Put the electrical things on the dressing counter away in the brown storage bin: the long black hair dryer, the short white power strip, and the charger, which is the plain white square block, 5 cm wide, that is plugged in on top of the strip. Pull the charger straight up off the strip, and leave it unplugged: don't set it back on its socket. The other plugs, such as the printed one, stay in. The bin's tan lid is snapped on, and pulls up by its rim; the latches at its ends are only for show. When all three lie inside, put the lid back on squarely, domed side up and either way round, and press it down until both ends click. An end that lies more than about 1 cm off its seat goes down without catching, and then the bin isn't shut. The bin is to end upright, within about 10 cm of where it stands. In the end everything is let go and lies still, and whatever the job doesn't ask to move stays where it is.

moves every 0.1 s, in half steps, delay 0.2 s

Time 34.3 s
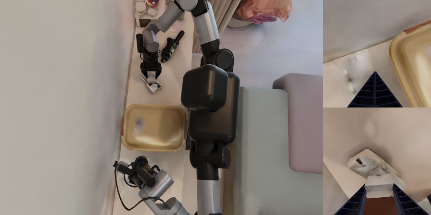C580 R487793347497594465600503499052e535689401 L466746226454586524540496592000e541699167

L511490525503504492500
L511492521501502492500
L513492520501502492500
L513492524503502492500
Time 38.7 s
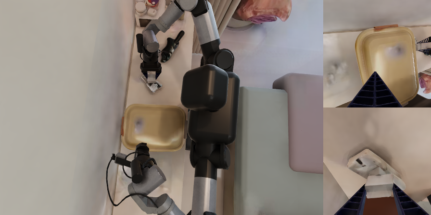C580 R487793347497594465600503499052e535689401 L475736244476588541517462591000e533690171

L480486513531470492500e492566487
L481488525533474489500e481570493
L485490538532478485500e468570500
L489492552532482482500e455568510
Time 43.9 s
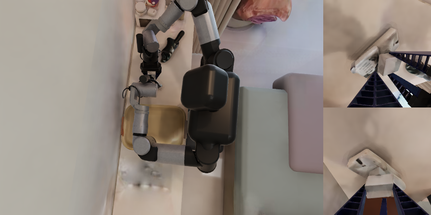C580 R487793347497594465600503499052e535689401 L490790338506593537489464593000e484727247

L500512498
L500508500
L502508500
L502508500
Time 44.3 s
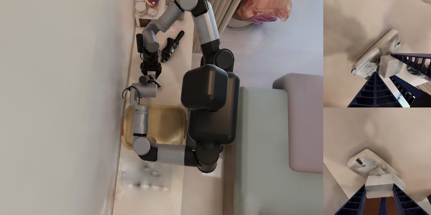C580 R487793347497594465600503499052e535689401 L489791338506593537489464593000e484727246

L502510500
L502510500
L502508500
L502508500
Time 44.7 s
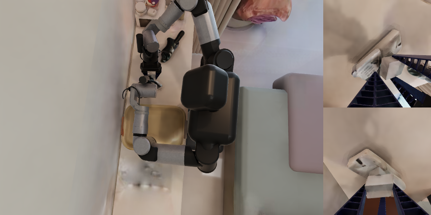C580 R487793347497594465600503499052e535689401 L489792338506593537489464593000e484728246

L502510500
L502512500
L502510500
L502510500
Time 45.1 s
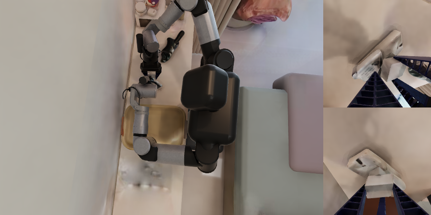C580 R487793347497594465600503499052e535689401 L489794338506593537489464593000e484729246

L502510502
L504510501
L504510499
L502510500
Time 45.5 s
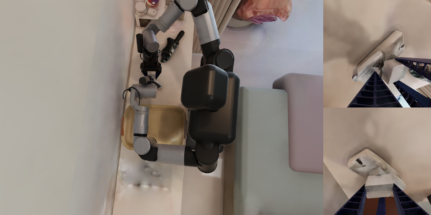C580 R487793347497594465600503499052e535689401 L489795338506593537489464593000e484729246

L502514498
L503516495
L500500500500500500500
hold
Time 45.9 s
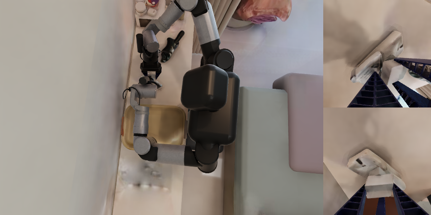C580 R487793347497594465600503499052e535689401 L489795339506592538489463592000e484730246

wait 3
L502504498
L502508498
L501510496
L503512495
L503512494
L503514494
L505518491
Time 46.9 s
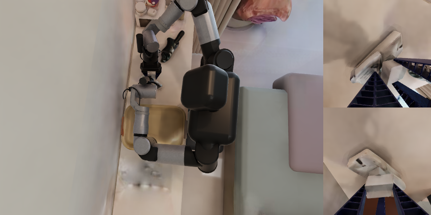C580 R487793347497594465600503499052e535689401 L489795339506592539489462592000e484730246

L505520489
L505520489
L505518489
L505518489
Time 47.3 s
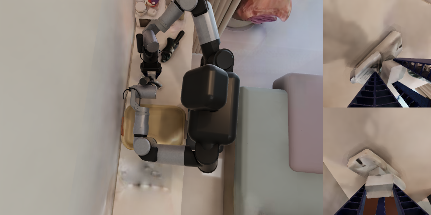C580 R487793347497594465600503499052e536689401 L489795339505592540489461592000e484730246

L505518489
L505518489
L505518489
L505518489
L505518489
L505518489
R500490500 L505518489
R500480500 L505518489
R500472498 L505520489
R498470498500500502460 L505520489
R500456498500500500460 L505518489
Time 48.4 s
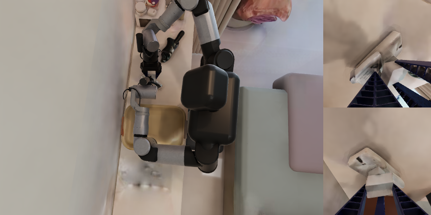C580 R487791348498594466600502499050e537688401 L489795339505592540489461591000e484730246

R500442498500500500460 L505518489
R496460499 L505518489
R498484498 L505518489
L505518489
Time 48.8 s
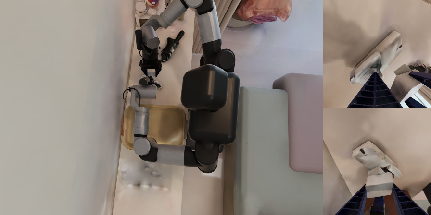C580 R487783347497594466600503500050e540686402 L489795339505592540489461591000e484730246

L505518489
L505518489
L505518489
L505518489
L505518489
R501472504 L505474489
R501444510 L505428489
R497428510 L500390498504500501500
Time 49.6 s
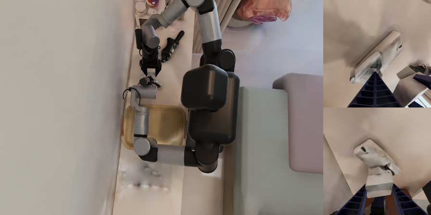C580 R487781348498594466600502500050e541686402 L489795338506592539489462592000e484729245

R497428510 L500384502508500503500
R497432508 L514390488514502502500
R499436506 L524390481523502503500
R499440504 L521400463529502504540
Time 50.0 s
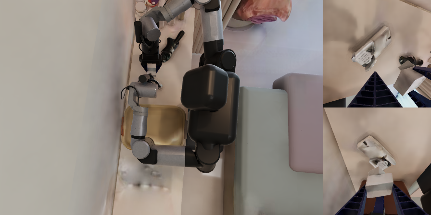C580 R488767349498594466600502500050e546684403 L490776336506591540488461591000e482721242

R500444502 L518408451535502503540
R500446500 L506422441537502503540
R502444500 L499430437539502503540
R500444500 L495434434539502503532
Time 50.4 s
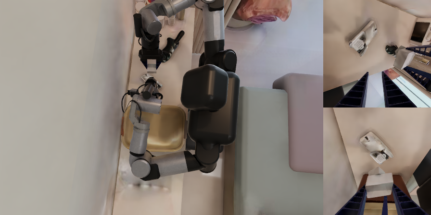C580 R489756350498594466600502500050e549682403 L493756328504581558491442581036e483718224

R500444500 L495434434537502503518
R500466500 L496452454527500502500
R498488500 L496472472516500502500
L499478480512500500500
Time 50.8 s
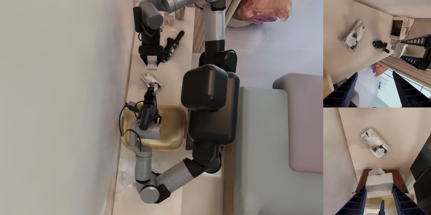C580 R490745350498594466600502500050e551681403 L492742315504564577493423564074e490722201

L497476480512500500500
L497478480512500502500
L495478478512500500500
L498484484510500501500
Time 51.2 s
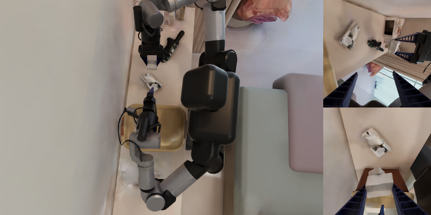C580 R490744350497594466600503500050e551681403 L492738311504557582494418557074e495724194

L496482484510498501500
L498480482512500500500
L495478478512500500500
L495478478512500500500
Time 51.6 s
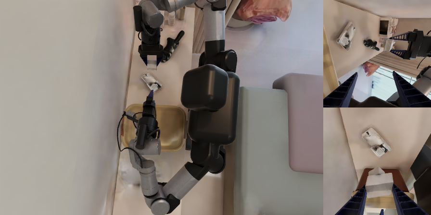C580 R490744350497594466600503500050e551681403 L492734307504550586495414550074e500726189

L495478480512498502500
L496480482510498501500
L498482484508500501500
L497490490
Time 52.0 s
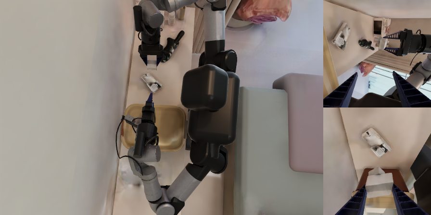C580 R490744350497594466600503500050e551681403 L491730303504543590496410543074e504729184

L497492490506498499500
L498488488508500501500
L498488488508500501500
L498488488
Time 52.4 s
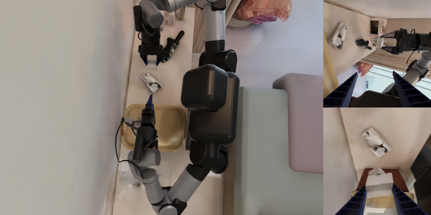C580 R490744350497594466600503500050e551681403 L491727301504539592496408539074e507731183

L497490490506500499500
L497490490
L497492492504498499500
L497490492504498501500
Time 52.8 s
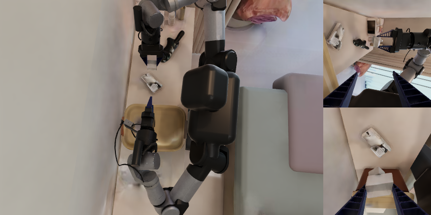C580 R490744350497594466600503500050e551681403 L491725299505535593496407536074e509732181

L499492494504500501500
L499492494
L499494494504500499500
L497494494
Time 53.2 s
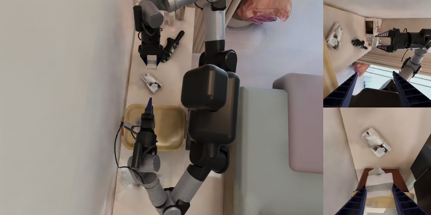C580 R490744350497594466600503500050e551681403 L490724297504533594497406533074e511734181

L497494494504500501500
L497492494
L499494496504498499500
L499494496
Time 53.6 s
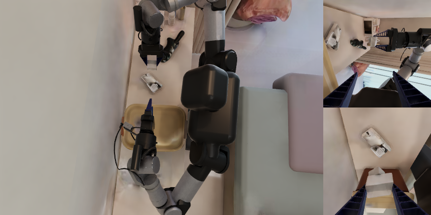C580 R490744350497594466600503500050e551681403 L490723296504531595497405531074e512735180

L499494494504500499500
L499492494
L497494494504500499500
L497496496
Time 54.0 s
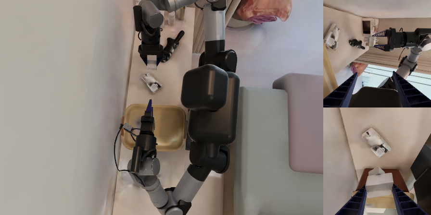C580 R490744350497594466600503500050e551681403 L490722295504529595497405530074e513736180

L498498498
hold
hold
L495502493e506504497
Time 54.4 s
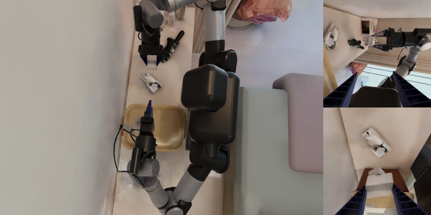C580 R490744350497594466600503500050e551681403 L490721294504528596497404528074e513737180

L482516472497498496500e515506492
L468534442495498493500e528508486
L460546413494500489500e542510480
L462548388498502488500e549508475
L474544370504504487500e559506474
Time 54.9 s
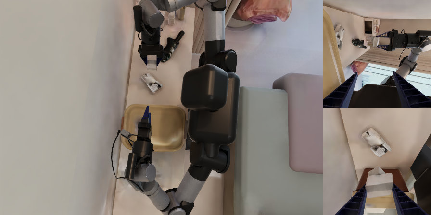C580 R490744350497594466600503500050e551681403 L487726286506530595495405530074e517738178

L489534358511504488500e563502473
L502522354517502494500e563498475
L515510357520500501500e561494477
L522500368523500505500e554490480
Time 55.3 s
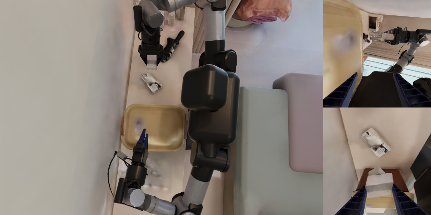C580 R490744350497594466600503500050e551681403 L484733260513524596490404526074e528739173

L525492388521498507500e544488486
L523490414515496508500e535490489
L513492448509496505500e521492493
L503498479e508496497
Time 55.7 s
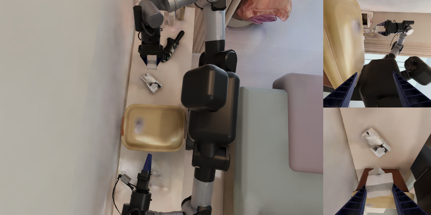C580 R490744350497594466600503500050e551681403 L489733235513510599495401510074e539737170

L499500496
hold
hold
hold
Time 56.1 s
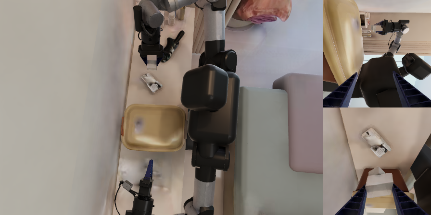C580 R490744350497594466600503500050e551681403 L490732230512507599496400508074e541738169

L495530497502498502500e503516506
L491598493509492505500e515550518
L498652498513488504500e525578533
L507630505510490501500e522566531
L507560505506496499500e512528514
L502512502
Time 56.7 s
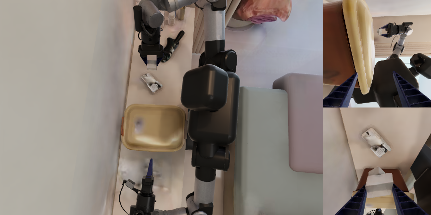C580 R490744350497594466600503500050e551681403 L490753230506502600500400502074e544746173

hold
hold
hold
L501502520e503518510
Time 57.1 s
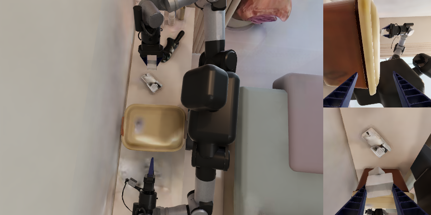C580 R490744350497594466600503500050e551681403 L490757230505500600500400500074e545750175

L502502556e509550533
L501500564e508558541
L499492536e499532524
L499494510
hold
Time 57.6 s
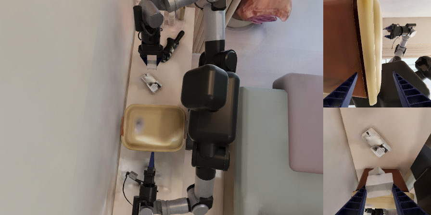C580 R490744350497594466600503500050e551681403 L491758239505500600499400500074e547757179

hold
hold
hold
L498488500500500500475
L498476500500500500475
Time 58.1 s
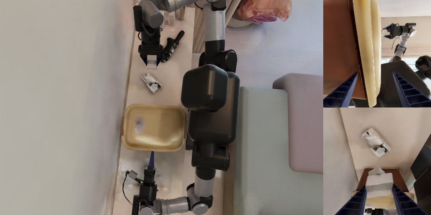C580 R490744350497594466600503500050e551681403 L491757240505500600500400500074e546757180

L500470500500500500485
L500468500e502462473
L500482498e503466475
hold
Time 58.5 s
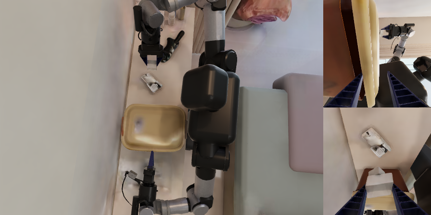C580 R490744350497594466600503500050e551681403 L490753240505500600500400500051e546756179

hold
hold
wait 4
L501500520e501506504
L502500556e502520514
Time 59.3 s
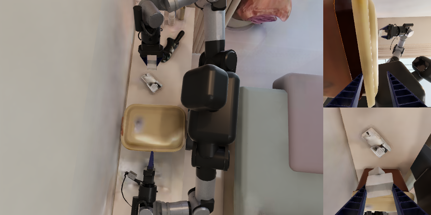C580 R490744350497594466600503500050e551681403 L490752240505500600499400500051e547753177

L505498566e502526518
L505496536e499514510
L501496510
hold
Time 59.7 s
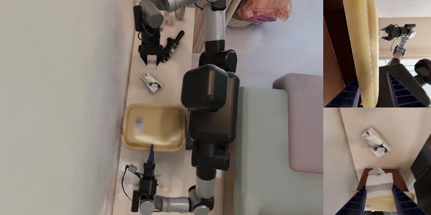C580 R490744350497594466600503500050e551681403 L491752248505500600499400500050e548755178

hold
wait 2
L498506502500502502460
L500514500500500500460
L500514500500500500463
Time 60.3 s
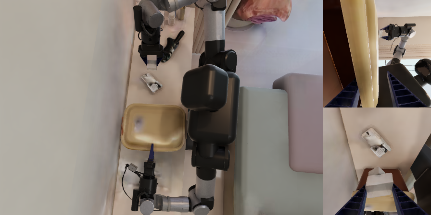C580 R490744350497594466600503500050e551681403 L491752249505500600500400500044e548756179

L500510498500500500473
L500508498498500500473e501492494
L498492500498500500474e500482486
L498478500
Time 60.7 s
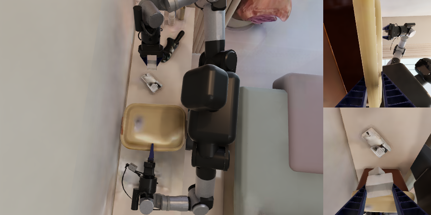C580 R490744350497594466600503500050e551681403 L491753249506499600500400499027e547756179

L498466500
L498462498
L498478498
L500492500
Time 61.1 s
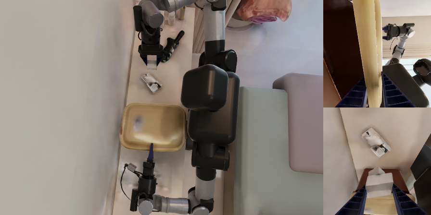C580 R490744350497594466600503500050e551681403 L490748249506500600500400500027e547753177

hold
hold
hold
hold
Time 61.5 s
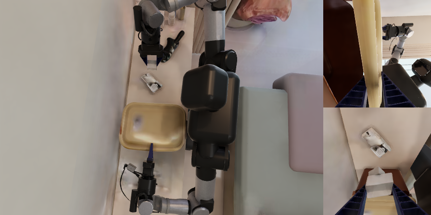C580 R490744350497594466600503500050e551681403 L490746249506500600500400500027e548753176

L500500472504492499490e518502500
L506502408508476499490e559504502
L519504360512464498490e590504506
L524502378510468499490e578500507
L514502442504482499490e539498505
L504502485
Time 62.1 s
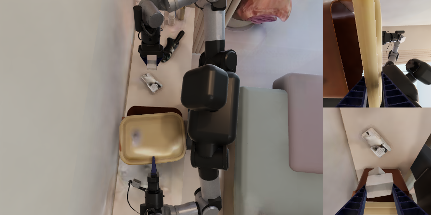C580 R490744350497594466600503500050e551681403 L493746231490494599500400494027e557753177

hold
hold
hold
L501502480502492500490e514500502
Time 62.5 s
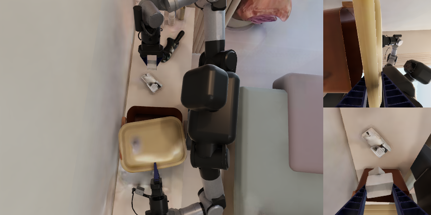C580 R490744350497594466600503500050e551681403 L494746226485493599501400493027e563753178

L510508426506470499490e552500513
L533512360510440497490e601494529
L569512315505420495490e633480544
L605502308497416496490e635464554
L617490337492426497490e612458553
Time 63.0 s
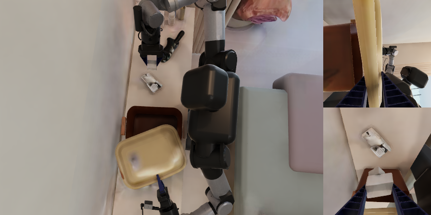C580 R490744350497594466600503500050e551681403 L499748207457489590503401489027e575752181

L589488397490450497490e572468539
L541492460494480499490e531484518
L509498493
hold
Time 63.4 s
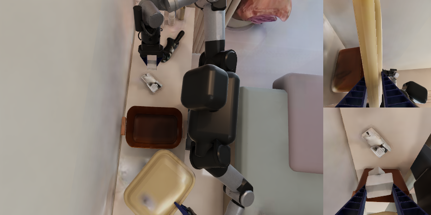C580 R490744350497594466600503500050e551681403 L517747180423493564505400495027e594746190

hold
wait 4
R498500502500502500490e504502501
R496498513500508502490e511504505
R493494525499516504490e523508509
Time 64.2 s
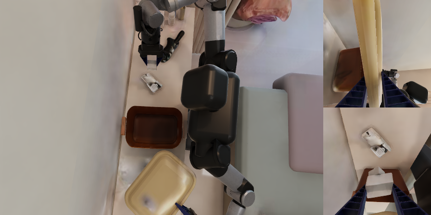C580 R490744350497594466600503499050e551681403 L518747179423494563505400496027e595745190

R491490536499524504490e534512511
R490490542497530505490e538518515
R490490546495536505490e545528518
R490494548491540505490e547538520
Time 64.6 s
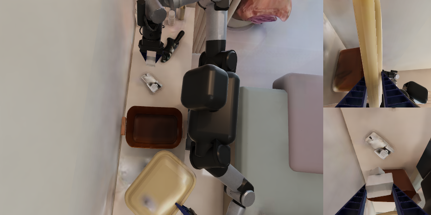C580 R488743356490594466599505485050e556683405 L518747179423494564505400496027e595745190

R490498544486540504490e545550520
R489506536480540503490e537564521
R482510519474538502490e525580521
R480516499469534498490e511588519
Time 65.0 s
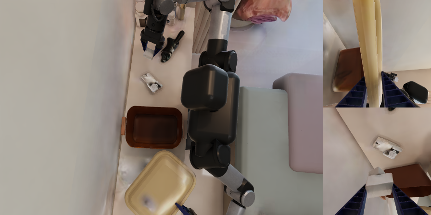C580 R486742366477590464590505457050e565692409 L518747179423494564505400496027e595745190

R475522479467530496490e496594513
R470526458467524494490e479598507
R464526432465516493490e460598500
R461522406466508490490e440594490
